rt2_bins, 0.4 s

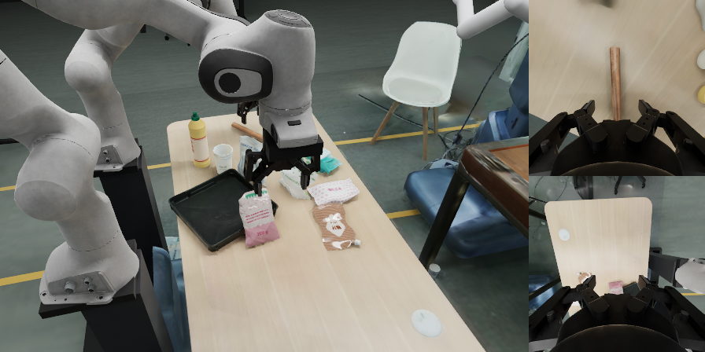R 403 -351 418, 0 0 -100, -100 2 0, 85. L 522 476 91, 0 0 -100, -84 -55 0, 85. Camera 232 -887 909, 19 75 -63, 97 -25 0

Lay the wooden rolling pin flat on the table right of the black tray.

0 128 128 128 128 128 128 0 129 128 120 128 128 128 105
